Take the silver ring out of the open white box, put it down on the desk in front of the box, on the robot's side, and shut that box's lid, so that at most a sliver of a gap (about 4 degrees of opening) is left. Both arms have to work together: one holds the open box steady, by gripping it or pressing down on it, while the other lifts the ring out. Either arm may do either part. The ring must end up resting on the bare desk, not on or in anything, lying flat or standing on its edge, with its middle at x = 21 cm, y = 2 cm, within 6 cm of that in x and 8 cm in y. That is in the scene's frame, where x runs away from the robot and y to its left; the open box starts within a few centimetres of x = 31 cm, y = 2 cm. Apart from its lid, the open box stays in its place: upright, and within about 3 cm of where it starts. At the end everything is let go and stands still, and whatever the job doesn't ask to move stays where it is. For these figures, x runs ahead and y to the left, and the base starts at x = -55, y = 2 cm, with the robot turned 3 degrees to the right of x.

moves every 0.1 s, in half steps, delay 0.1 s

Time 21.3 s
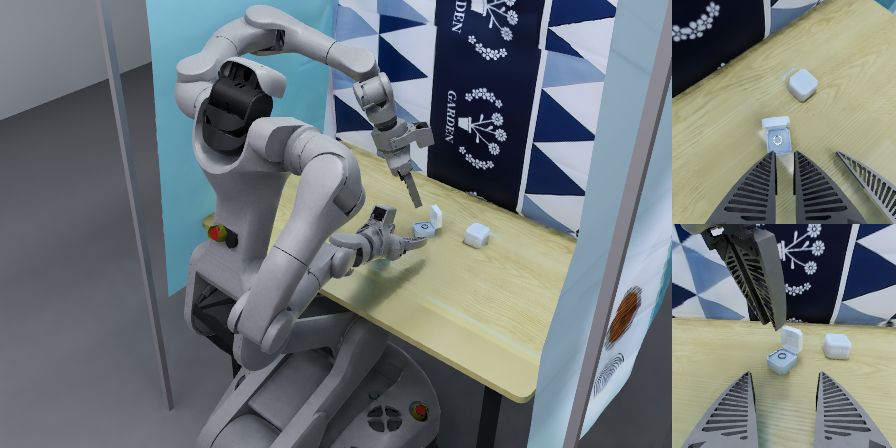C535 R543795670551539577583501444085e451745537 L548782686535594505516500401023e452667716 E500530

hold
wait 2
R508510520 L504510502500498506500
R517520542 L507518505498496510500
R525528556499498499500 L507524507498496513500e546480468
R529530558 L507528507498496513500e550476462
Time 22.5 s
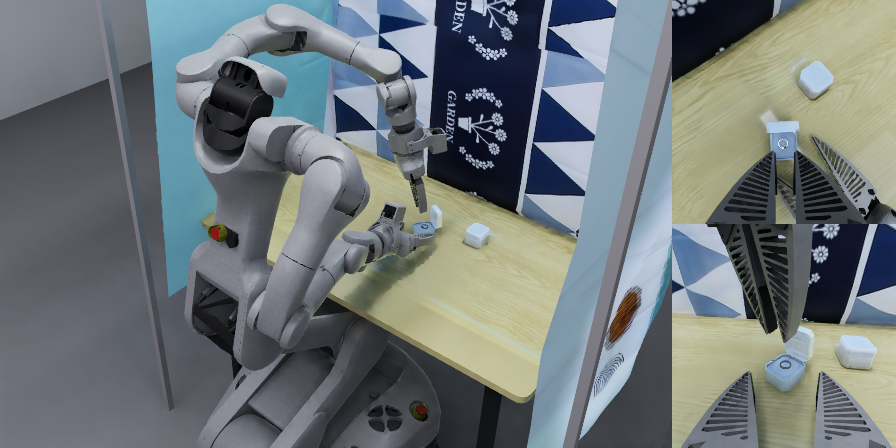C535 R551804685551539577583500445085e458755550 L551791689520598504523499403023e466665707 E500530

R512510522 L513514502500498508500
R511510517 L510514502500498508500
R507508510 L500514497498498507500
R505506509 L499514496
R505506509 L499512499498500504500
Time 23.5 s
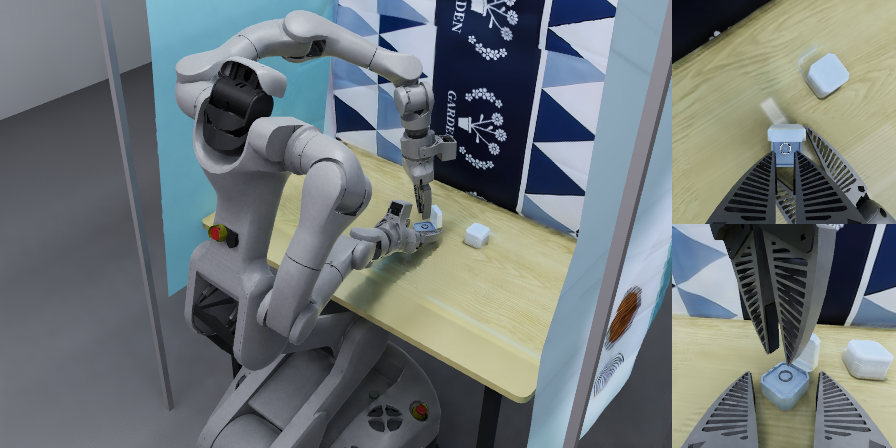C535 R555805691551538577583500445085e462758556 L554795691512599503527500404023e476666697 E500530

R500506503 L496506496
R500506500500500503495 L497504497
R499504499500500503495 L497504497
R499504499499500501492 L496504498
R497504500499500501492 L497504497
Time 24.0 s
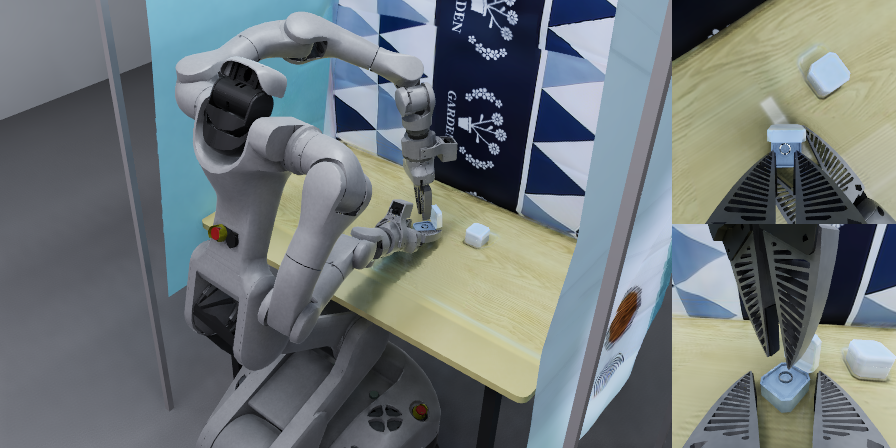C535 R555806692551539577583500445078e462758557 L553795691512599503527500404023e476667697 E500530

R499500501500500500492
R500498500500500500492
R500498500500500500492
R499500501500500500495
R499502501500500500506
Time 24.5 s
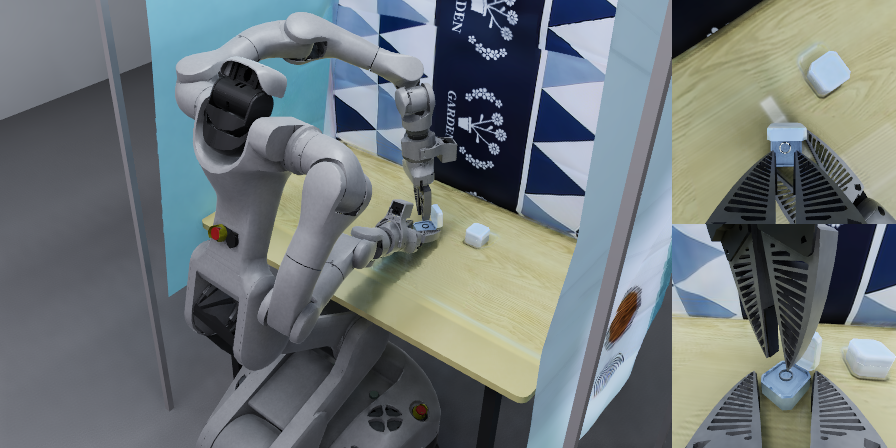C535 R555806691551539577583500444072e462758557 L553795691512599503527500404023e476667697 E500530

hold
hold
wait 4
L504512502498500504500
L508522503498500507500
L510524505500500508500
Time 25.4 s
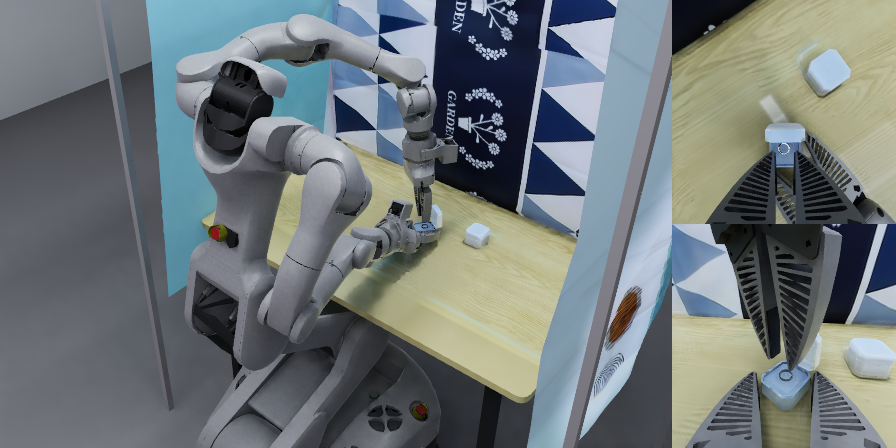C535 R555806692551539577583500445072e462758557 L554797691509600502527500404023e478669695 E500530

L507520502
L503516500
L501514501
L503510506
L503510506
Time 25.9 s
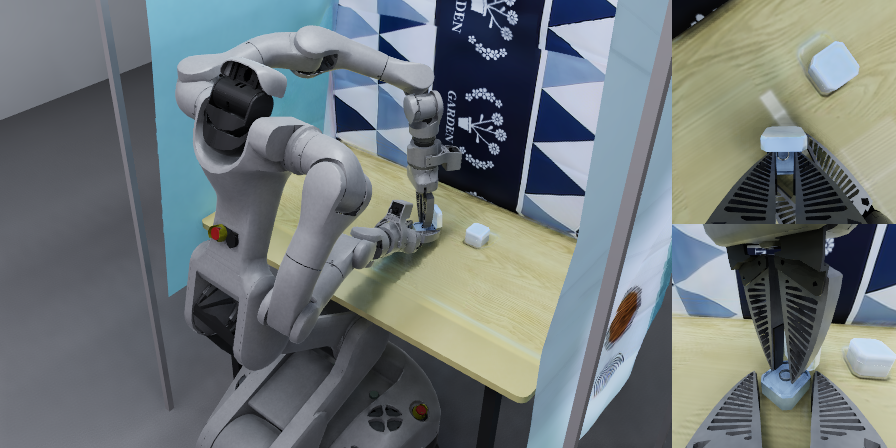C535 R555806692551539577583500444072e462758557 L554801690507600502526500403023e482673691 E500530

L501510504
L503510503
L504510504
L504506504
L503500506
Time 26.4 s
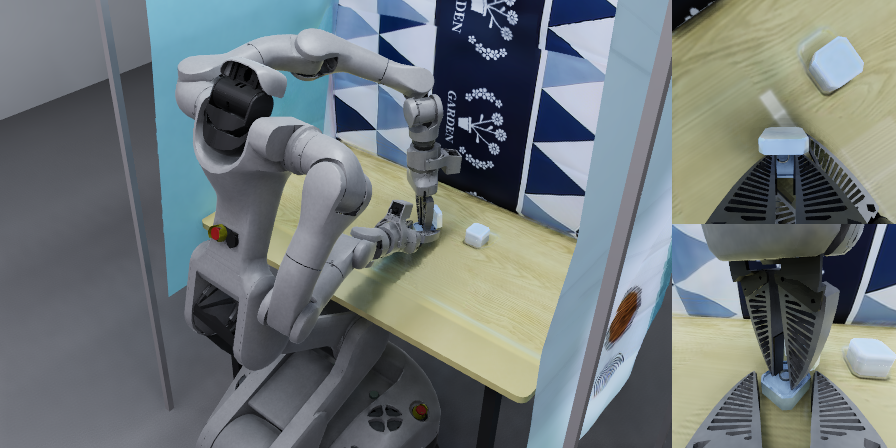C535 R555806692551539577583500444072e462758557 L554803690507600502526500403023e482675691 E500530

L504500507
L504500507
L503500506
L503500506
L503500506
L503500506
L503500506
L503500506
L503500506
L503500506
L503500506
L503500506500498500495
L503500506500498500495
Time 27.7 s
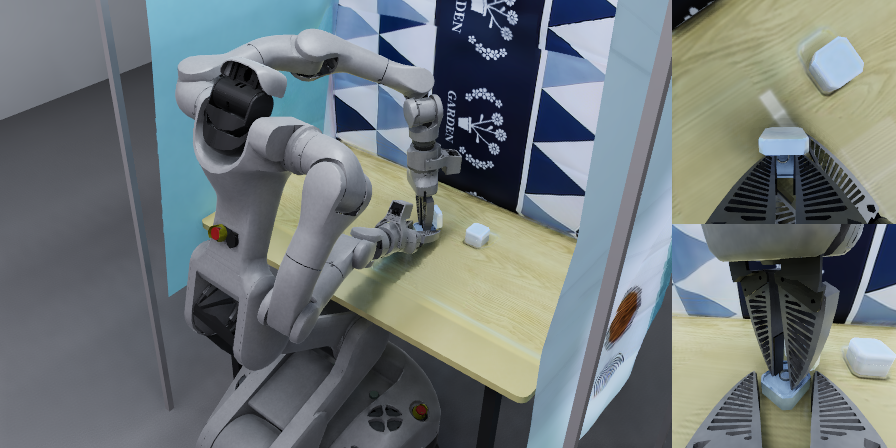C535 R555806691551539576583500444072e462758557 L554803690507600502526500404022e483675691 E500530

L503500506500500500494
L501500501500500500494
L501500501500500500495
L501500501500500500494
L501500501500500500495
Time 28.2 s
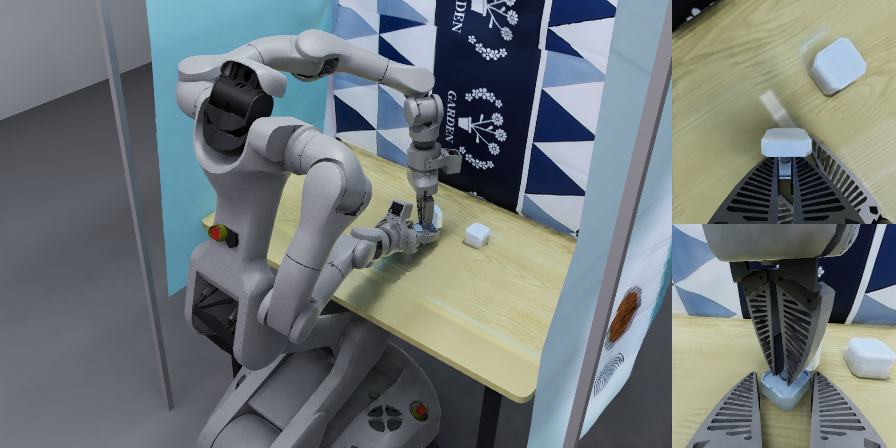C535 R555806692551539577583500444072e462758557 L554803691506600502526500404016e483675690 E500530

L501500501500500500495
L501488501500500500507
L501478501
L500466500
L497460500500498497500
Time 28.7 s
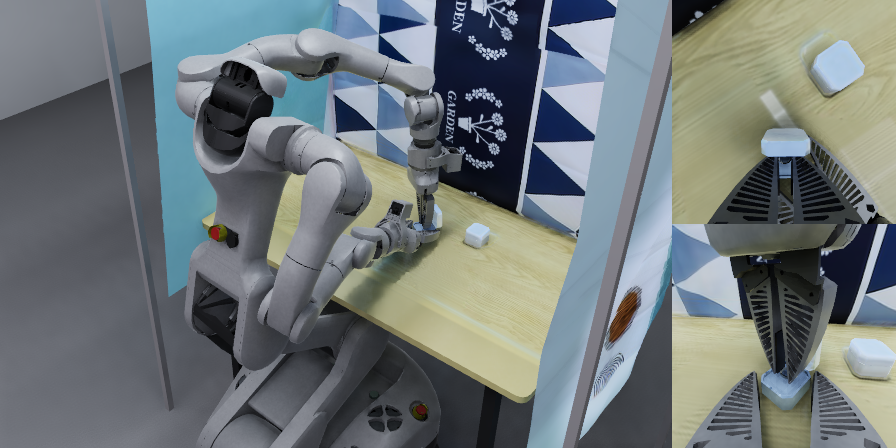C535 R555806692551539577583500445072e462758557 L554801691506600502527500404016e481673692 E500530

L489450497502498493500e462454541
L482444498503500492500
L475452496502500490500
L472460496502500490500
L482474498502498493500
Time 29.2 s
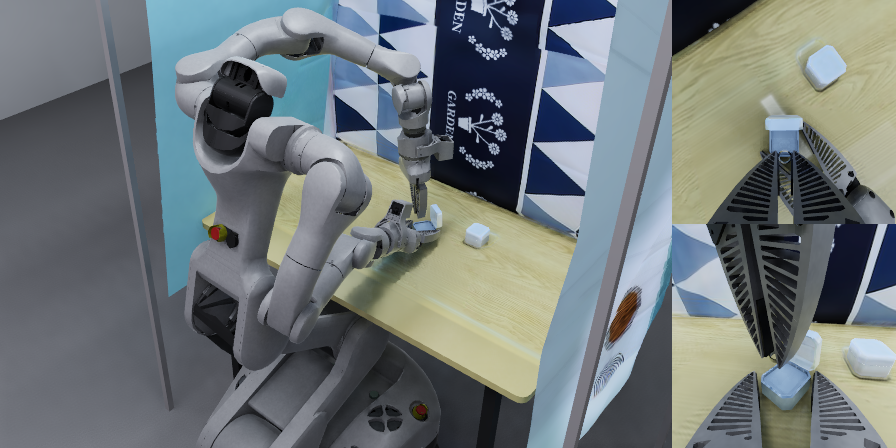C535 R555806692551539577583500445072e462758557 L548792689512599503527500404016e473664699 E500530

L497484503
L503492503
L503494500
L503494500
L503494500
L503496500
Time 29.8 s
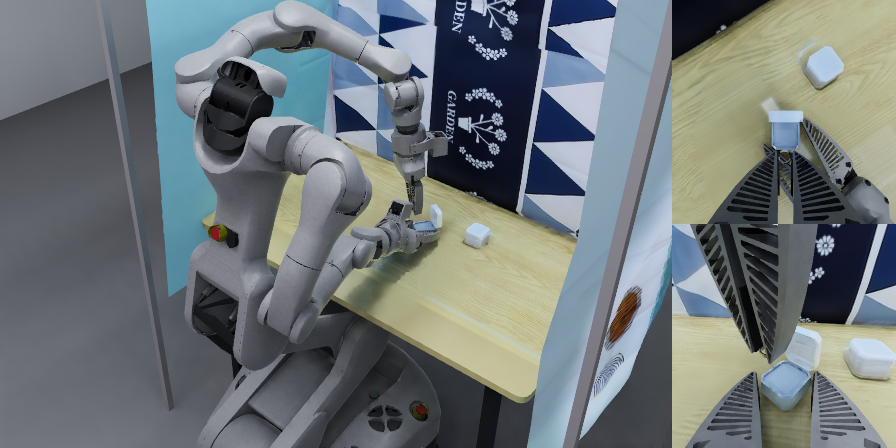C535 R555806692551539577583500445072e462758557 L548790689514599504528500404016e470662702 E500530

hold
hold
hold
R500500500500500500514
R500500500500500500514
R500502500500500500510
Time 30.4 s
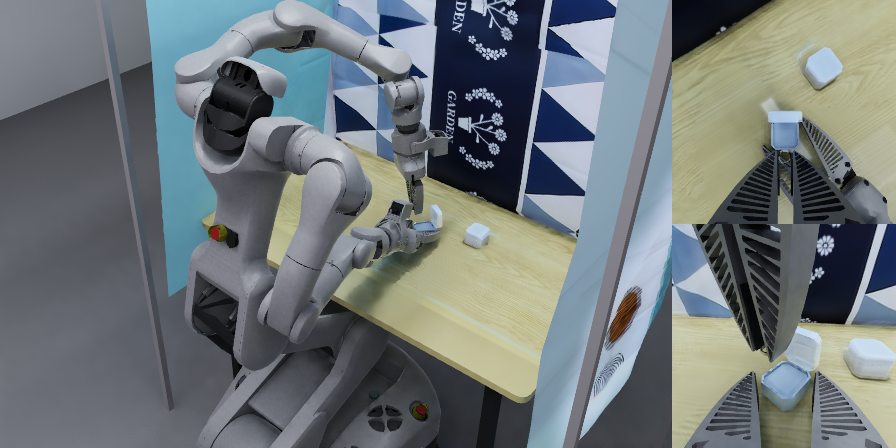C535 R555806692551539577583500444083e462758557 L548790689514599504528500404016e470661702 E500530

hold
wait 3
R485494481
R469486461
R471478442499498501500
R481472433 Le506490489
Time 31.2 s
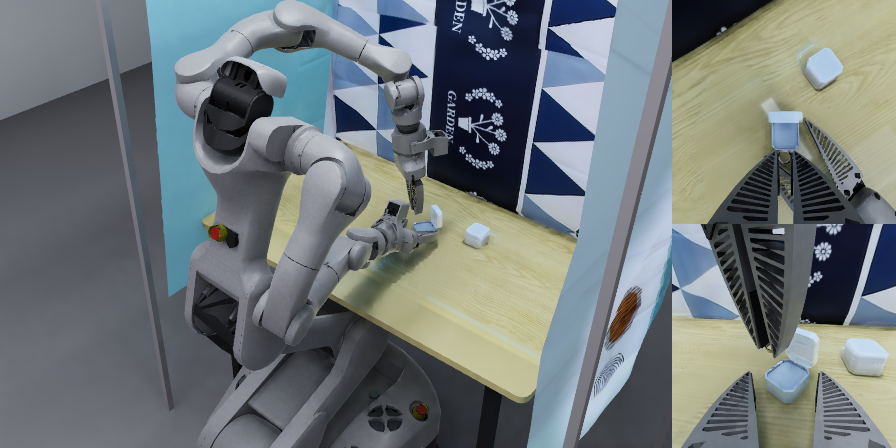C535 R551802686551538577583501445084e460756552 L548790689514599504528500404016e470661702 E500530

R489482444497496500500 Le508488488
R509488448497492503500 L499502496500502500500
R529484446497488503500 L492506491
R537478443497486503500 L488510487499504501500
R520488463497490503500 L492508491
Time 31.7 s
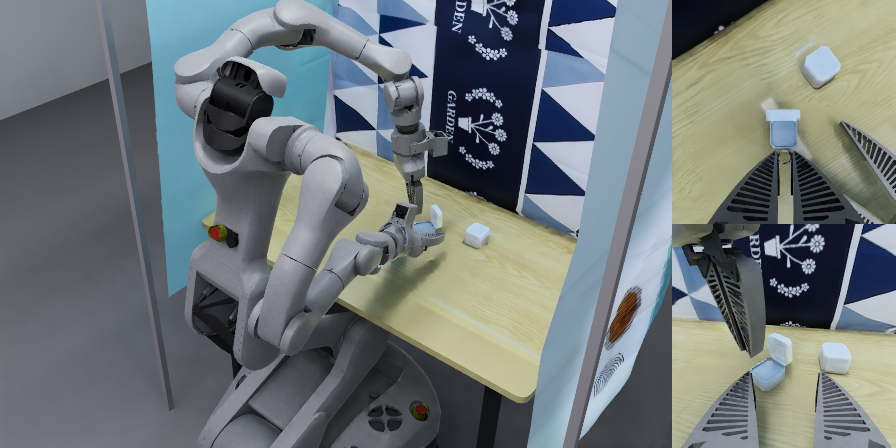C535 R557795673546539580587501450084e461754542 L547790688513599504526500404016e470660701 E500530

R521490464496490501500 L485518484500504500500
R534490455497486503500 L476532474500506500500
R540486449497484503500 L469540469500506503500
R518494472497490503500 L478528482
R516494479499492501500 L483532491500502506500
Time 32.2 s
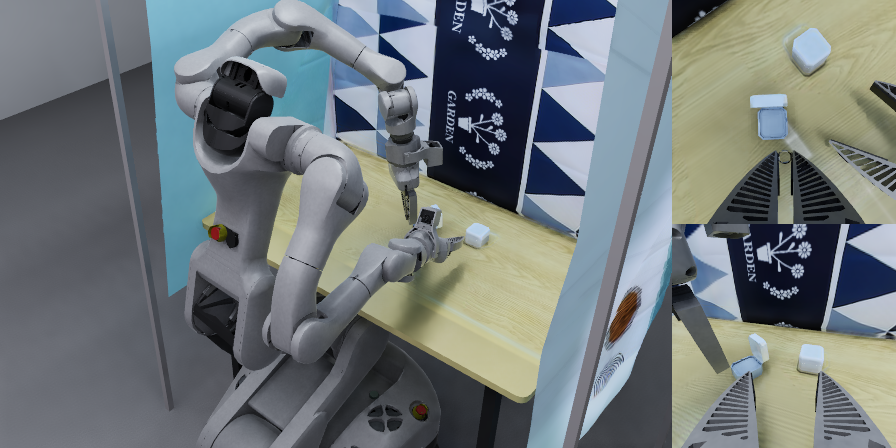C535 R564792663538541583591501458084e469755536 L544795682513599503523499403016e470662702 E500530

R524490475499492501500 L485540492500500508500
R526492473497492500500 L483542491498500510500
R518494481499492501500 L485534490497500508500
R510498488499494501500 L488530492498500507500
R506502492 L490528495e515508486
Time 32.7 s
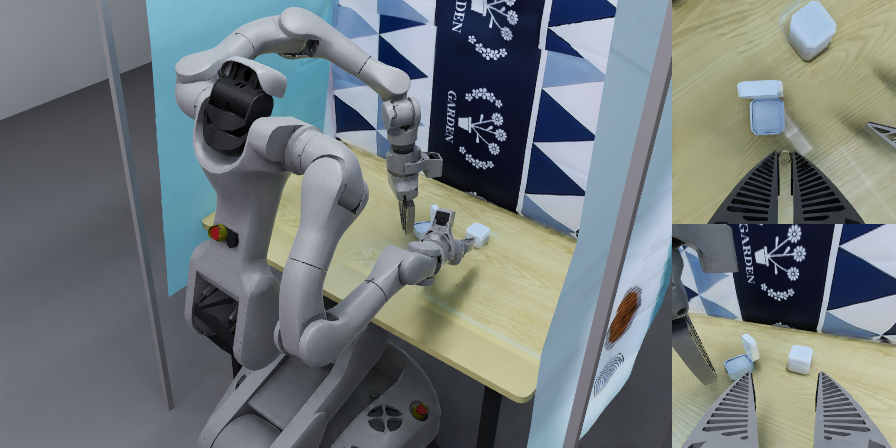C535 R570790658533542585593501463084e474757535 L542801681508600502523500403016e473666700 E500530

R505502493 L492526497
R505502493 L497520497
R500502494 L499512499
R499502496 L496514501
R497504497 L496516501
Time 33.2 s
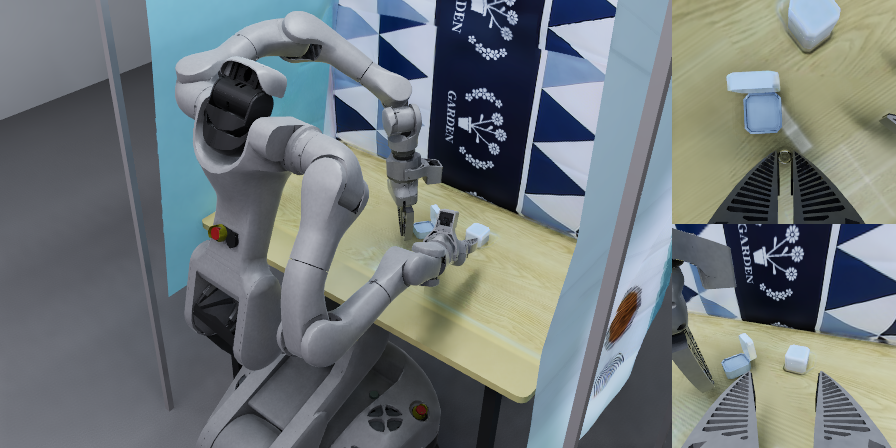C535 R571789657533542585593500464084e475757534 L541805680507600502523500403016e475667699 E500530

R497504500 L496518501
R497504500 L499518501
R496504498 L497516503
L496512501
L496508501
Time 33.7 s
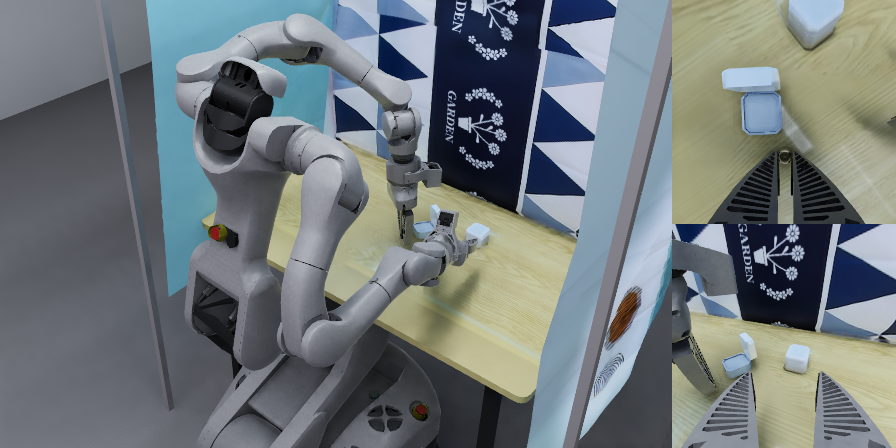C535 R571790657532542585593501464084e475757534 L541807680507600502523500403016e476669698 E500530

L496506501499502501514
L496506501499502501510
L496506501501500501506
L497504500
hold
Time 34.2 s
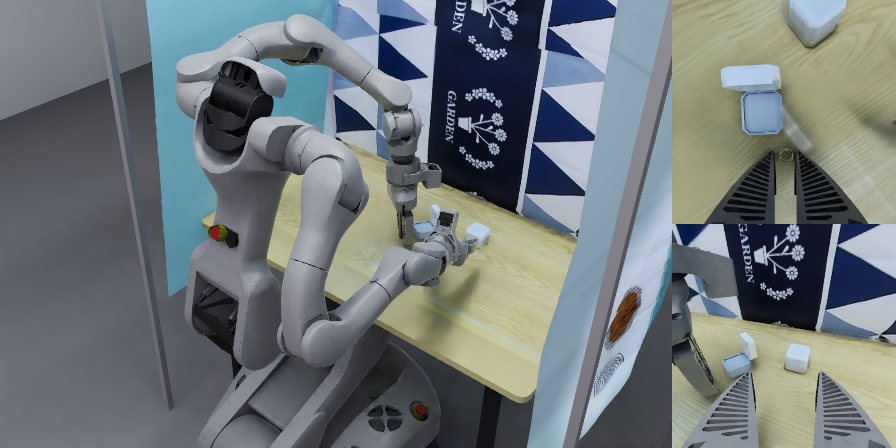C535 R571790657532542585593501464084e475757534 L541808680507600502523500403025e476669698 E500530

hold
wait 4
L500476500
L501452501
L516430515502500490500
L533418524504500480500
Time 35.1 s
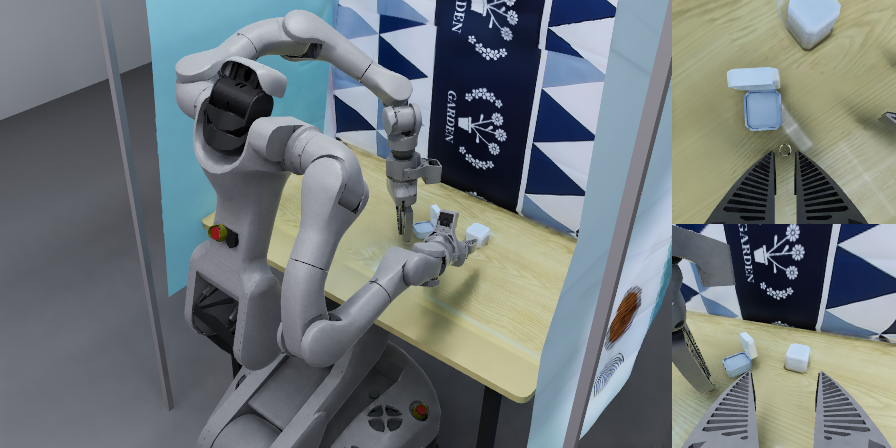C535 R570790657532542585593501464084e475757534 L541801680508600502523500403025e473664699 E500530

L556420543508498471500
L573424552508498465500
L575446545505498470500
L572466539504498480500
L560482529502500487500
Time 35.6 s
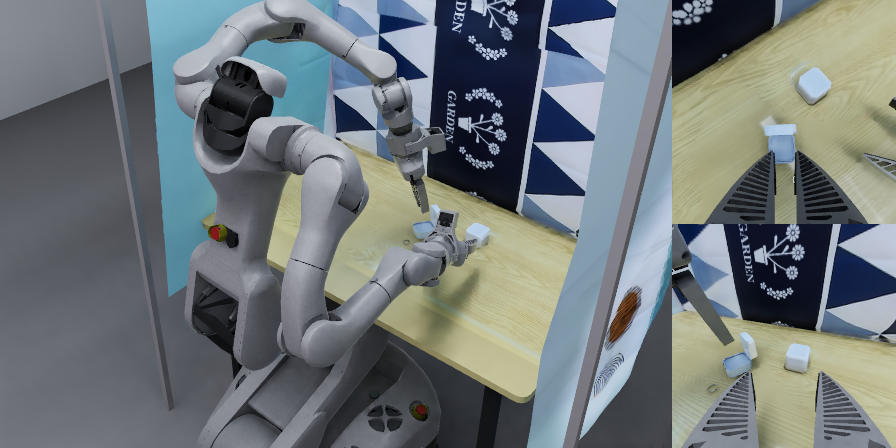C535 R570790657532542585593501464084e475757534 L556786691530595507524500403025e466658704 E500530

L561492522500500492500e519524496
L564500517e532532487
L546522509
L527536502
L504532496
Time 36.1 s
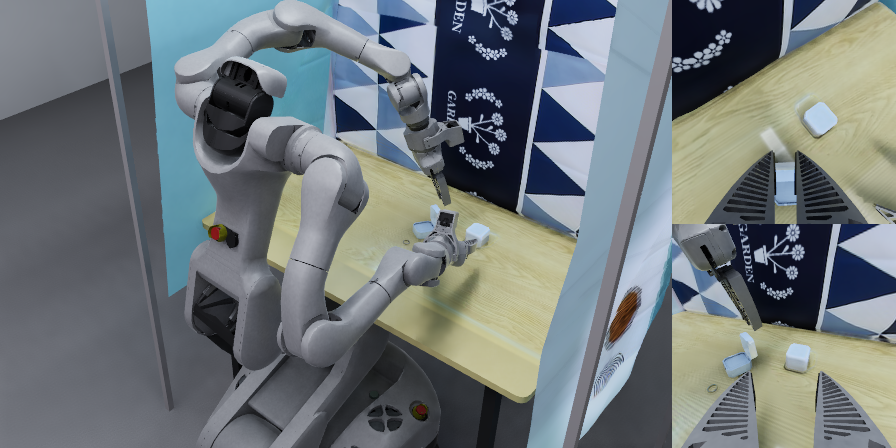C535 R570790657532542585593501464084e475757534 L568787694533594508524499403025e470662702 E500530

L487526495
L482516495
L482510501
L482504501
L480502502
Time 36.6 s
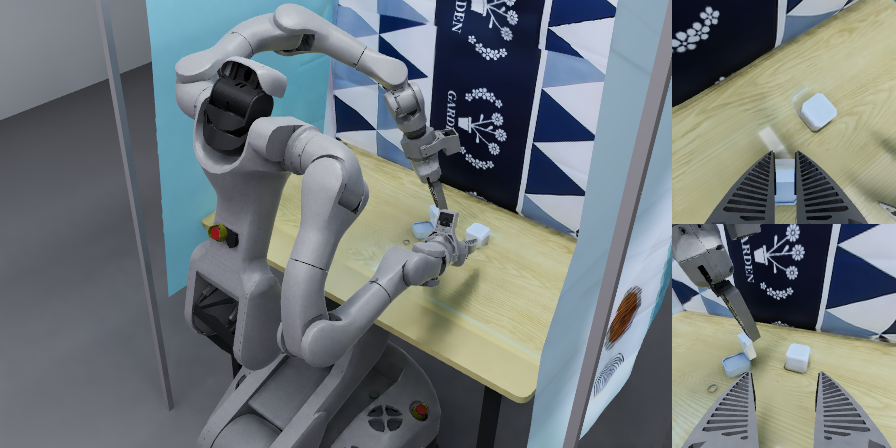C535 R570790657532542585593501464084e475757534 L564791692533594507524499403025e469664703 E500530

L480500502501500501500
L479500501501500504500
L476504498498500507500
L472510496498500510500
L473516498498498510500
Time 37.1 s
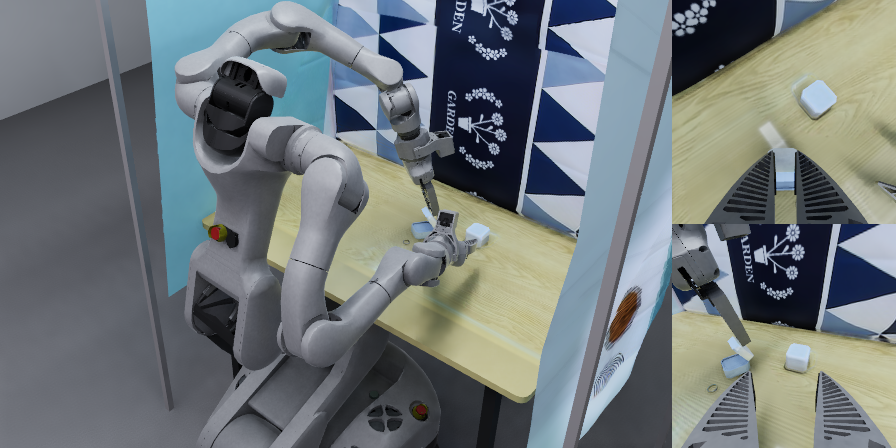C535 R570790657532542585593501464084e475757534 L558792691529596506523499403025e468663704 E500530

L479516498498500510500e506512500
L483516499498500507500
L489516497500500506500
L492514497498500504500
L493514498498500504500
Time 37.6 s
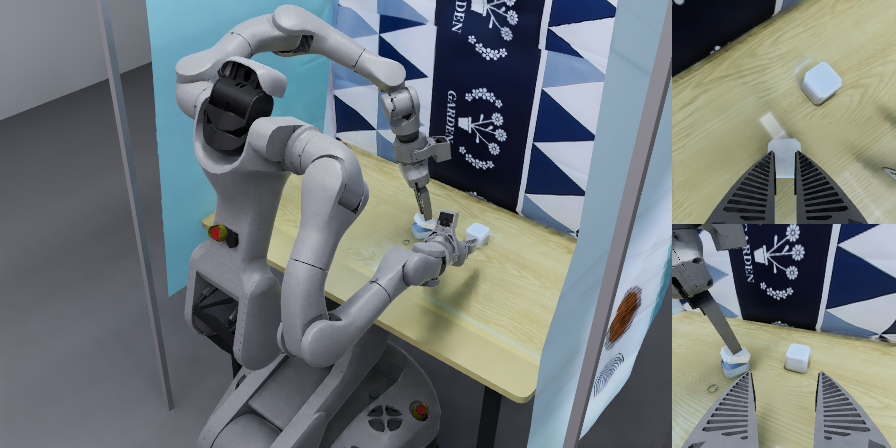C535 R570790657532542585593501464084e475757534 L555795691523597505523500403025e469665704 E500530

L493514498
L494514497498500504500
L494514497
L494514497
L496510498
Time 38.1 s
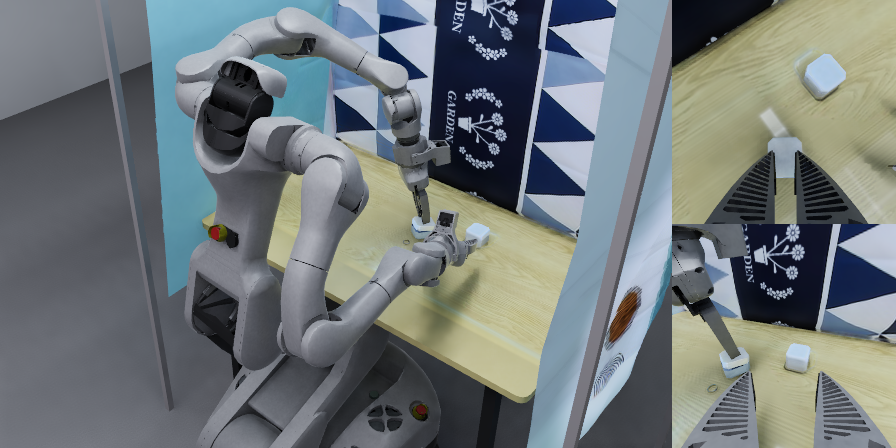C535 R570790657532542585593501464084e475757534 L553798690521598505523500403025e470666703 E500530

L499506499
L500504500
hold
hold
L500504503
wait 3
L501480501
L500458503
L489438502500502497519
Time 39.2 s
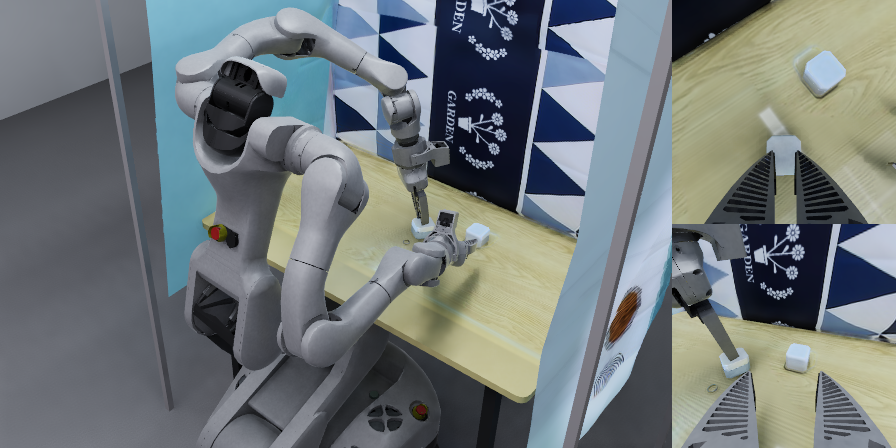C535 R570790657532542585593501464084e475757534 L553796690521598504524499403025e467664705 E500530

L477432505503504492519
L454438507505506485528
L443444509505508479519
L454462510503506483520
L473478512502502490512
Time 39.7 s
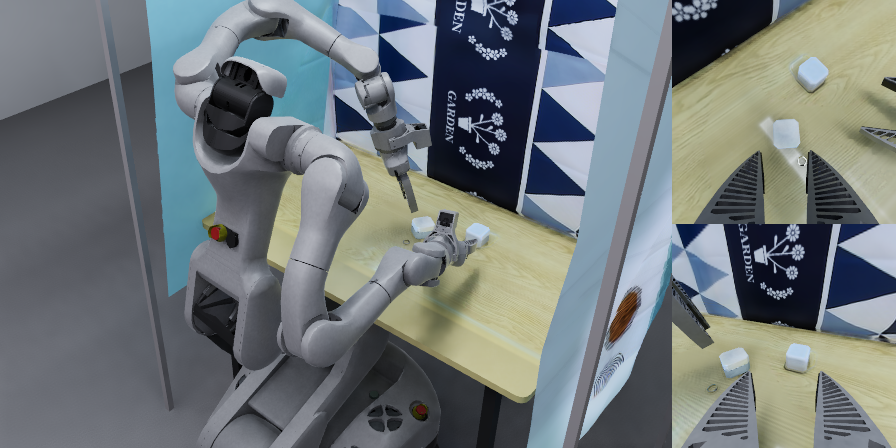C535 R570790657532542585593501464084e475757534 L542783690532595505517499402063e453657712 E500530

L485488511502502493507
L488492508
L490494504e483490502
L491494503502502496500
L494490503503502494500
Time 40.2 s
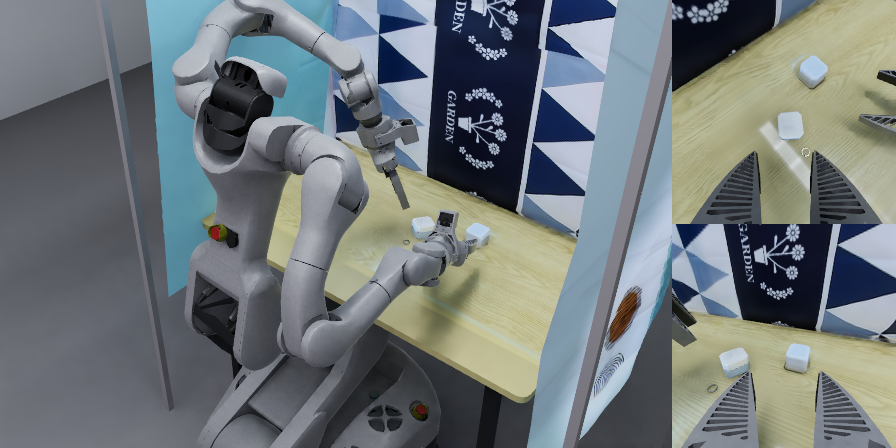C535 R570790657532542585593501464084e475757534 L538782691535594505516500401069e445655715 E500530

L493492501
L497494506
L501496507
L503498506
L503498506
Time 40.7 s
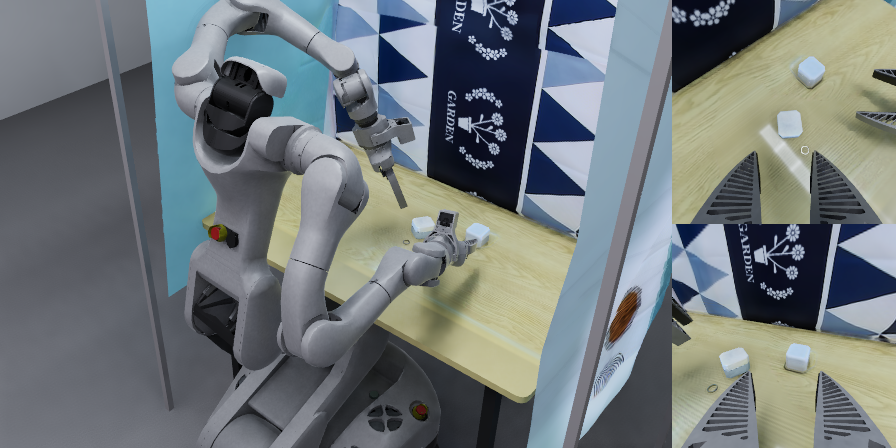C535 R570790657532542585593501464084e475757534 L537781691536593505515500401069e443655716 E500530

L503498506
L501498504
L501498504
hold
hold
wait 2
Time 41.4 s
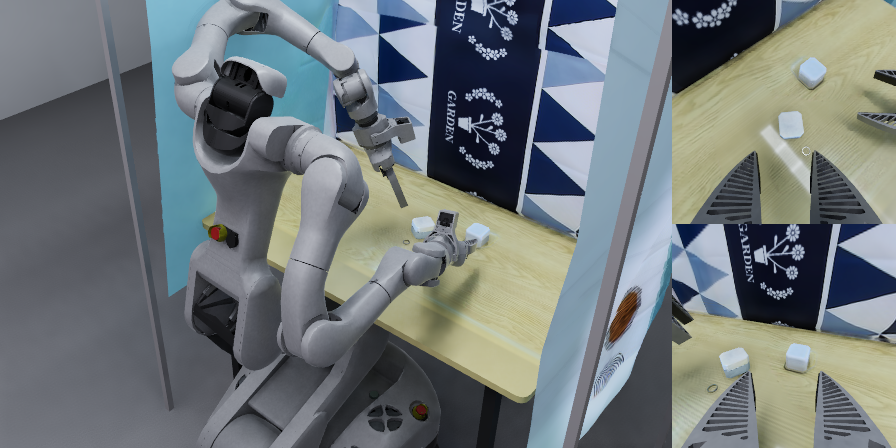C535 R570790657532542585593501464084e475757534 L538781691536593506516500401069e443655716 E500530

hold
hold
hold
hold
hold
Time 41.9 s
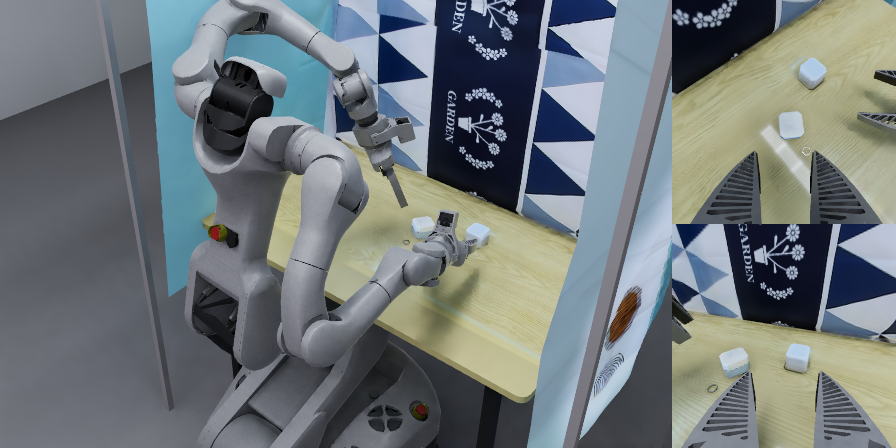C535 R570790657532542585593501464084e475757534 L538781691536593506516500401069e443655716 E500530

hold
hold
hold
hold
hold
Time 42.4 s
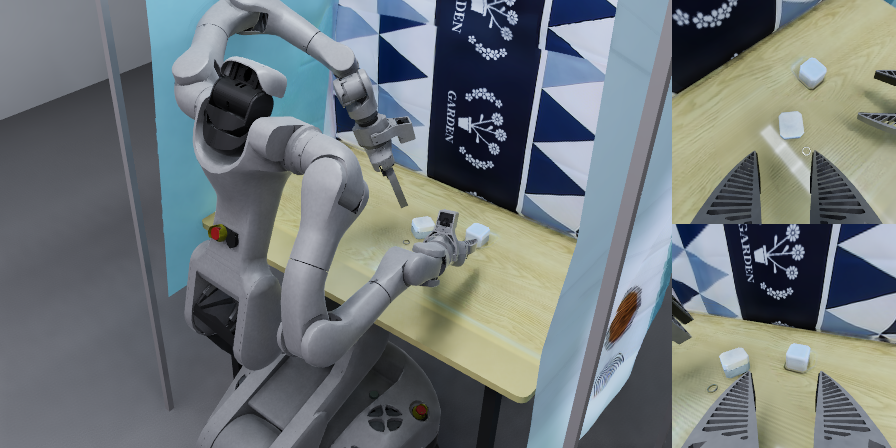C535 R570790657532542585593501464084e475757534 L538781691536593506516500401069e443655716 E500530

done
